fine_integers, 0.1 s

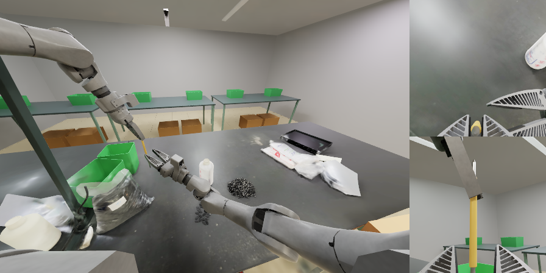R 411 320 292, 47 85 26, 88 -48 -2, 43. L 431 359 382, 23 -24 -94, -56 -83 8, 12. Base. Camera -107 28 693, 87 0 -49, 0 -100 1
41061,32049,29184,-13248,-7614,-17067,4255,43108,35934,38247,28148,-8409,4455,1181,0,0,0

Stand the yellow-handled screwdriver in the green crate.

39779,29568,28469,-13248,-7614,-17067,4386,43086,35918,38272,28136,-8398,4478,227,-6,5,-1
